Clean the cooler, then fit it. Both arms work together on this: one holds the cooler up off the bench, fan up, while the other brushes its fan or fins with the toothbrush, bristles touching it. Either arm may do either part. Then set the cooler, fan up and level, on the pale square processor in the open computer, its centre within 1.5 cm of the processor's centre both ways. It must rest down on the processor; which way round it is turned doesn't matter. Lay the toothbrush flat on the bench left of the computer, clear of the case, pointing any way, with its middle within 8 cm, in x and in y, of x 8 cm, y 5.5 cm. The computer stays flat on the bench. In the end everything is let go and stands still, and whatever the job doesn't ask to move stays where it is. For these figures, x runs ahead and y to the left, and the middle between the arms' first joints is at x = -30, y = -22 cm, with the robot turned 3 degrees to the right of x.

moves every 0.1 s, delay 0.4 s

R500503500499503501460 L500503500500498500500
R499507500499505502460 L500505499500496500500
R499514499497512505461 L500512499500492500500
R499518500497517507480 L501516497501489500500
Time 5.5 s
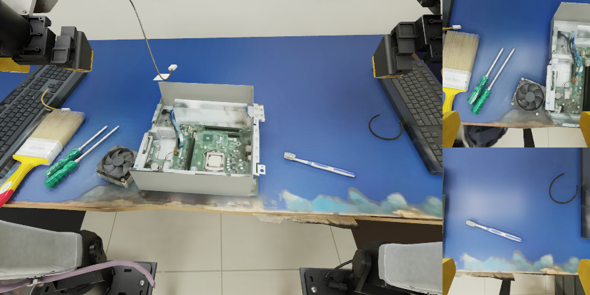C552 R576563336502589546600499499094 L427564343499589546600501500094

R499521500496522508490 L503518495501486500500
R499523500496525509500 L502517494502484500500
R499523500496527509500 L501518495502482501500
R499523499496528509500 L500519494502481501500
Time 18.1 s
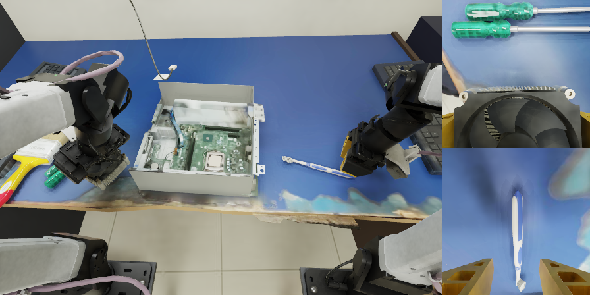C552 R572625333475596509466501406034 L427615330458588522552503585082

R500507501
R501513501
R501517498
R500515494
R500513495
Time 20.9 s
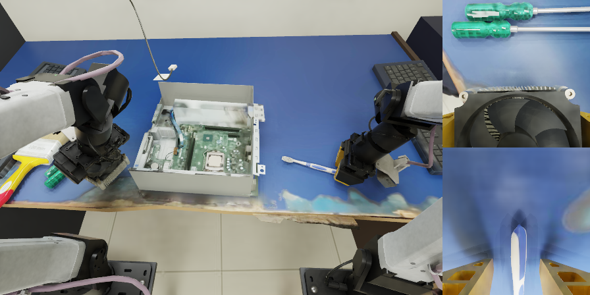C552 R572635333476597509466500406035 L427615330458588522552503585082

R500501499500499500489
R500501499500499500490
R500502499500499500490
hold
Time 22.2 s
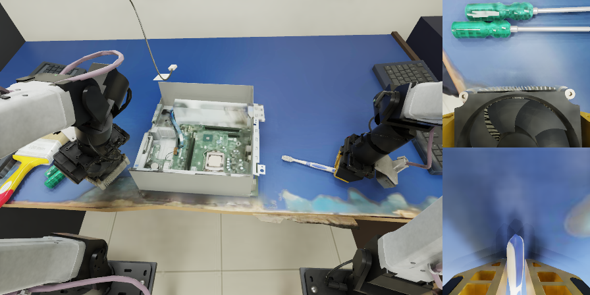C552 R572636333476597509466501406012 L427615330458588522552503585082

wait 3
R500496499 L500498500
R500490499 L500495500
R500477500 L500488499500501500490
R500463501502499500490 L501483499501502500490
R503448511510496500490 L502476495503507501490
R505438520518494500490 L503471491505511502490
R504435520522490502490 L504468486507518503490
R501434517524487504490 L506468484508523504490
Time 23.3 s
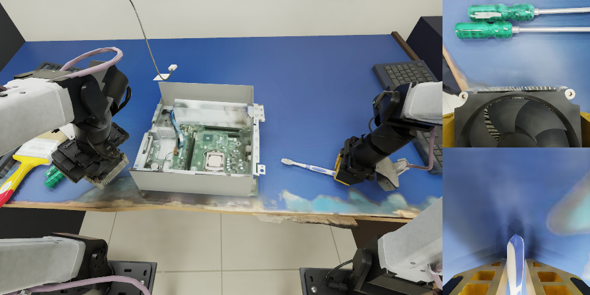C552 R571635330474597504467495406012 L427613329458588521552505585082

R499436516525486505490 L505473481507524505490
R498437516526485505490 L504480479504523507490
R497448514522487504490 L502490483501518506490
R492450516522487504490 L509497487499516505490
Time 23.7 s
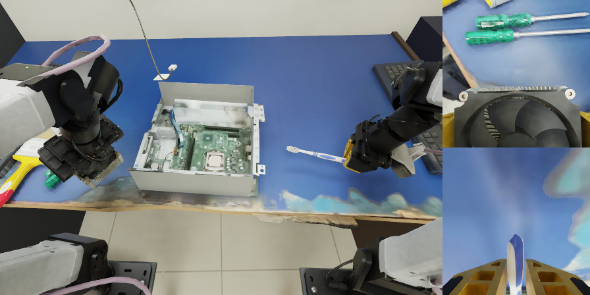C552 R572620332474596514472506404012 L427604326459586530560500580082

R487449517524486505490 L516500488498516505490
R478453523526485506490 L528503492497513503490
R470459528527484506490 L535503497498509501490
R474469522521488505490 L526501502
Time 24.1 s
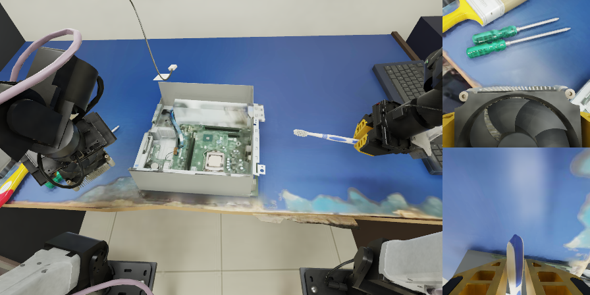C552 R573607335468590529483524404012 L429596320464581545575496566082

R468477520518488506490 L527499503502499498490
R464482521518488506490 L531499500502499499490
R466486516514489506490 L529498500502499498490
R464488513513490508490 L531498497504498498490
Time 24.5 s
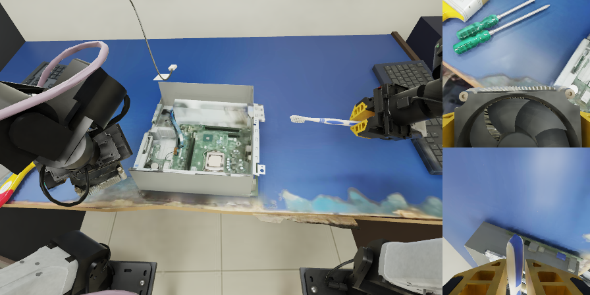C552 R568598341461582543494544410012 L438596318469583547586502551082

R463488517514490508490 L533497494505499500490
R466488513512491508490 L530498495505499499490
R466489512511491508490 L530498493507498499490
R465491515512490508490 L532497489508499500490
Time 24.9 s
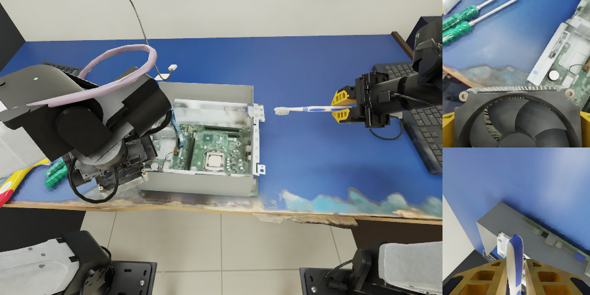C552 R560596349454572552505560420012 L449597318471583546588505547082

R466492514510490508490 L531498489508500500490
R465495513509489508490 L532497490509498498490
R463494516511488508490 L533495490509498498490
R467494512509489507490 L530496492508498498490
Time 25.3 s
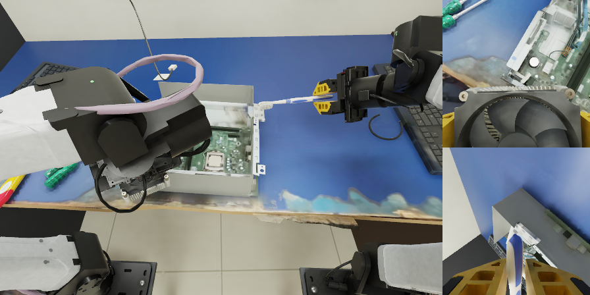C552 R552594356448563558510572431012 L459597316472582549590505544082

R466495512508489507490 L530495502505495496490
R465494515511488506490 L530493512502492496490
R468494512509489506490 L526493513501492497490
R469497508508489506490 L523496519499491497490
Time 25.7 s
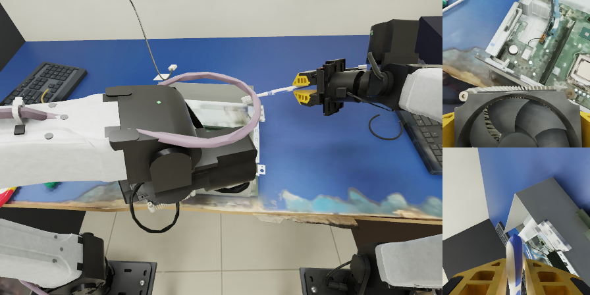C552 R540593364438549561514584447012 L473597310473579555591503540082

R469496508509489506490 L521498525497490496490
R469496507509489505490 L521498527496489496490
R471502499507489505490 L521501529495491496490
R473502494507490505490 L520503529494492496490
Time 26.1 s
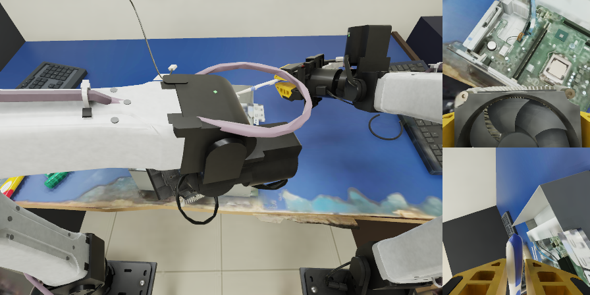C552 R531593371430538561516591462012 L484594313473579556589498545082

R475504490506490504490 L516504528494493497490
R481503491503492503490 L512504520495496498490
R485503491501493503490 L509505516496497498490
R488501492501495503490 L507504514496498498490
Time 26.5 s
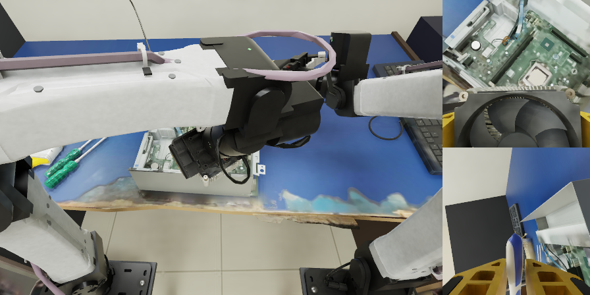C552 R523593375424527559516596476012 L492593323470581550582495557082

R488502491501495502490 L506504514497498498490
R490502492500495502490 L505504512497498498490
R491500493500496502490 L504504510497499499490
R492499494501496502490 L504504508497499499490
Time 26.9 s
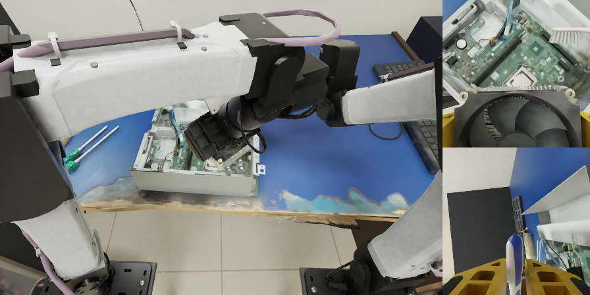C552 R518595373421523556516597482012 L496594330470584546578494562082

R492499494500496502490 L503504507497499499490
R492500495500497502490 L502504507
R492500495499497502490 L502504507497499499490
R493499496499497502490 L502504506
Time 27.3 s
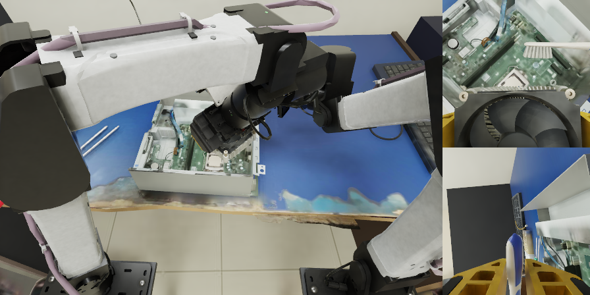C552 R517596372420522555516598484012 L498594335470585544576493565082

R495498497499497502490 L501503504
R495497497499497502490 L500503501
R495496497499497502490 L499502500
R495496497499498502490 L499502500
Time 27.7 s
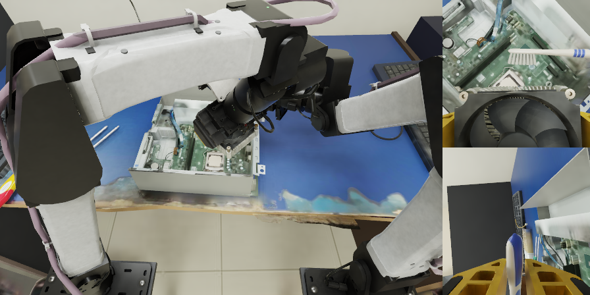C552 R515598371419521555515598486012 L499595338471586542575493566082

R495496497499498502490 L499502500
R496496497499497502490 L499502500
R496496497499497501490 L499502500
R496495497 L499502500
R496495497 L499502500
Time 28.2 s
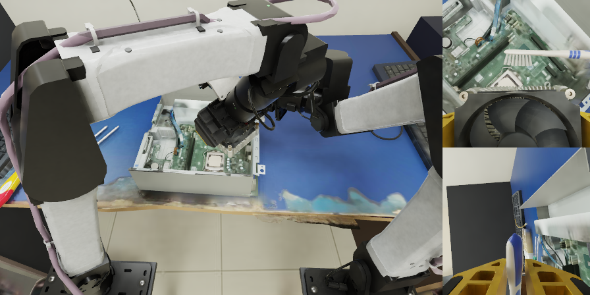C552 R515598371419521555515598486012 L499595338471586542575493566082

R496495498
R496495498
R496495498
R496495498
R504494497500497501490
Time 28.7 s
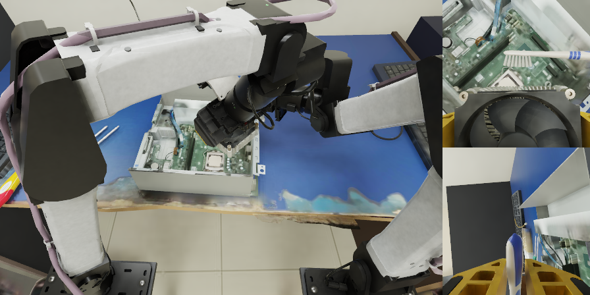C552 R515598371419521555515598485012 L499595338471586541575494566082

R513492498501496501490
R518491496502498501490
R523489496503500501490
R508488492504498500490
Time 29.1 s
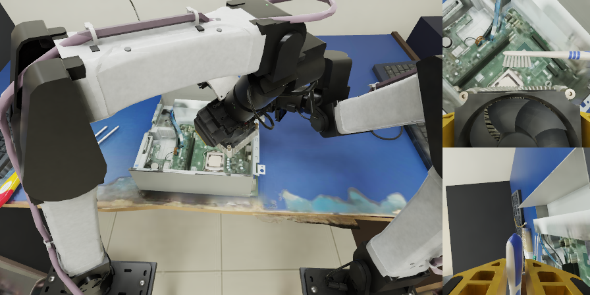C552 R515599370418521554515598484012 L499595338471587541575494566082

R494489488503495500490
R484491486503493500490
R481491485503492501490
R478491483503491501490
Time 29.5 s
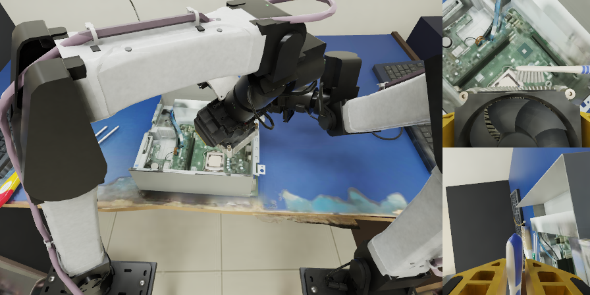C552 R519599370418522553514597483012 L499595338471587541575494566082

R479491484503492501490
R491491491503496501490
R504491497503499501490
R514490501503502501490
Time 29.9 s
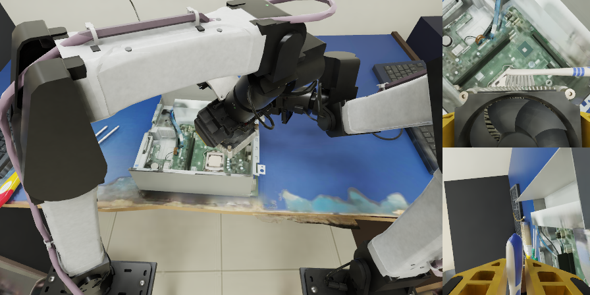C552 R518599368416522550515597483012 L499595338471587540575494566082

R518490503503503501490
R522490505503504501490
R523490506503505500490 L498500500
R509490500503501500490 L498500500
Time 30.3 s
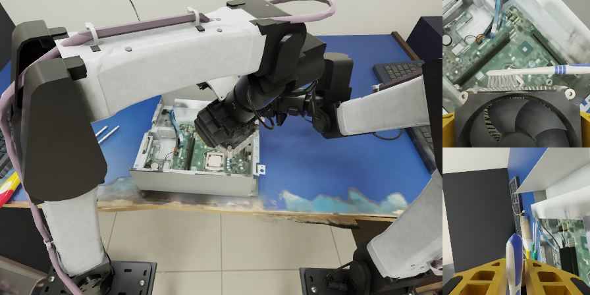C552 R514599366414522547516597484012 L499595338471587540575494566082

R497490494504498500490 L498500500
R488490490504495500490
R483491488503494500490
R479491486503493500490
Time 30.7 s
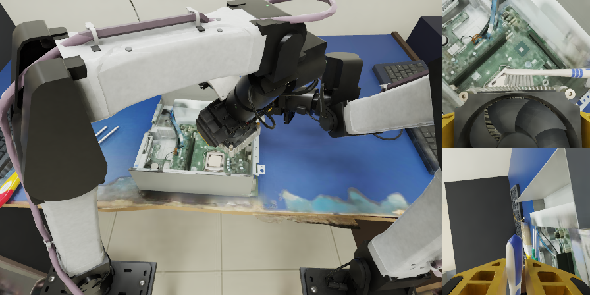C552 R519599368417522551515597483012 L500595339472587541575493566082

R477491485503492501490
R491491491503496501490
R505491497503499501490
R514491502503502501490
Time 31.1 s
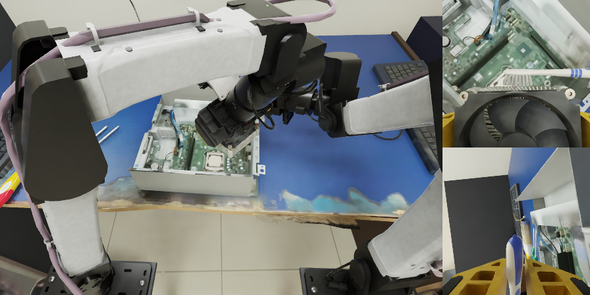C552 R517599367416522550515597483012 L500595338471587541575494566082

R518491504503503501490
R523491506503505501490
R524491507503505500490
R509491501503501500490
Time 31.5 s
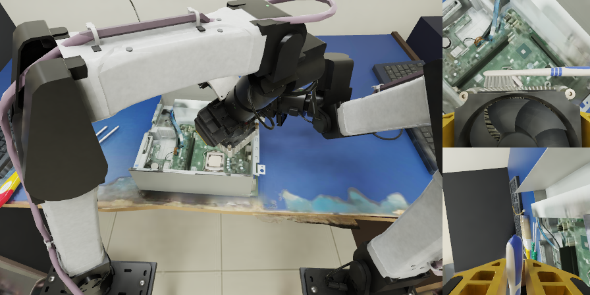C552 R514599366414522547516597484012 L499595339471586541575494566082

R496490495504498500490
R486490491503495500490
R483490489503494500490
R479490487503493500490
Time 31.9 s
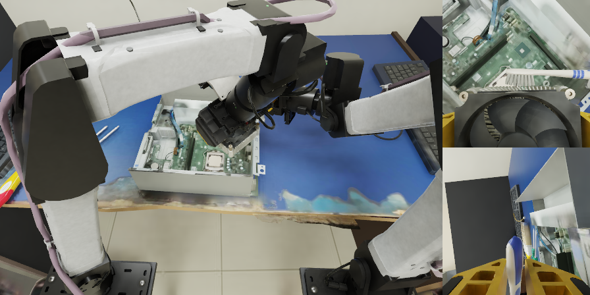C552 R519599368417522551515597483012 L500595339472587541575493566082

R479490486504493500490
R491490493504496501490
R503490500503500501490
R510491504503502500490
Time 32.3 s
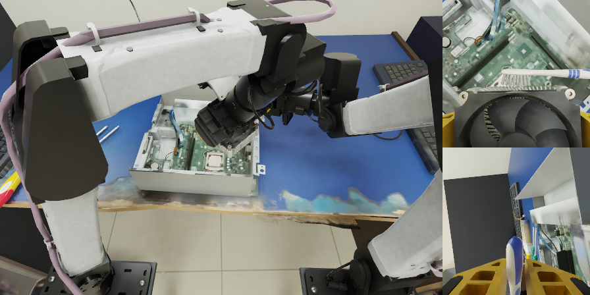C552 R517599367416522549515597483012 L499595339471587541575494566082

R508491503503502500490
R510491504503502500490
R510490504503502500490
R511490505503503500490
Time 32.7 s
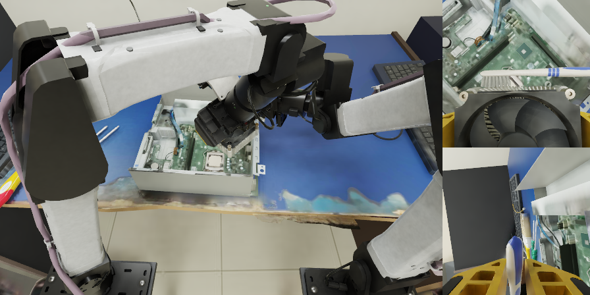C552 R513599365414522546516597484012 L499595339471587541575494566082

R511490506503503500490
R511490506503503500490
R509490505503502500490
R507490504503502500490
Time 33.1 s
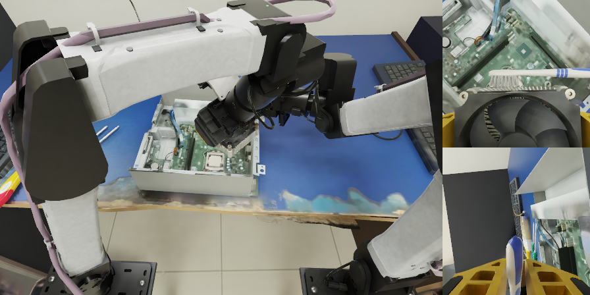C552 R516599366415522548516597483012 L499595339471587541575494566082

R505490503503501500490
R504490503504501500490
R504490503504501500490
R504490503503501500490
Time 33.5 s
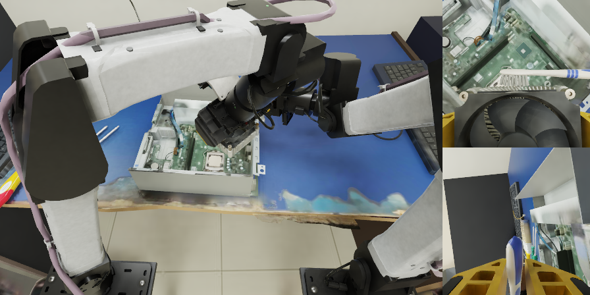C552 R518599367416522550515597483012 L499595339471587541575494566082

R504490503503501500490
R504490503503501500490
R504490503503501500490
R504490503504501500490
R504490503504501500490
R504490503503501500490
R504490503503501500490
R504490503504501500490
R502490504503501500490
R501490506503501500490
R499490509503501500490
R498490513
R502488517500502499490
R508486521497503497490
R516483522496505495490
R522480523496505494490 L500501500500501500490
R528478524496506493490 L499503501500506500490
R529475525498506492490 L497506502500510501490
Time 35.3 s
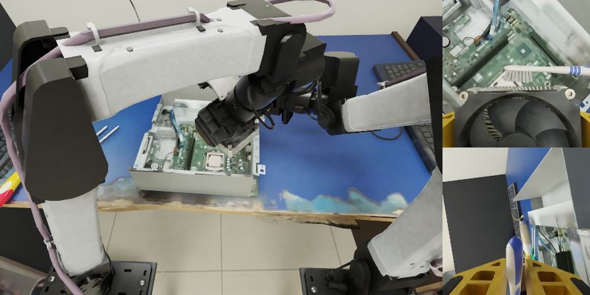C552 R518600369416525549516596478012 L499595339471587541575494566082

R529475524498505492490 L493508502499517503490
R530478522496505491490 L490504502499521503490
R530484512494505490490 L489502503499524503490
R531488503493506489490 L489503503499525503490
